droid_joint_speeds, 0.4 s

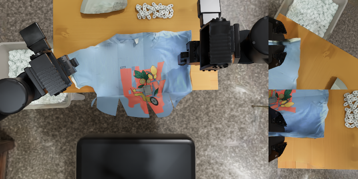R joints -84 -47 93 -94 -160 41 -71, 425 -167 142, 2 4 -100, 0 -100 -4, 9. L joints -62 58 -82 -116 142 -1 79, 413 222 101, 18 11 -98, 49 -87 -1, 9. Camera 307 -5 907, 4 1 -100, -1 -100 -1

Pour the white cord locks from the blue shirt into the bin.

[0.08, -0.07, 0.06, 0.27, 0.27, 0.25, 0.24, 1.00, -0.11, -0.28, -0.12, 0.08, -0.01, -0.17, 0.08, 1.00]
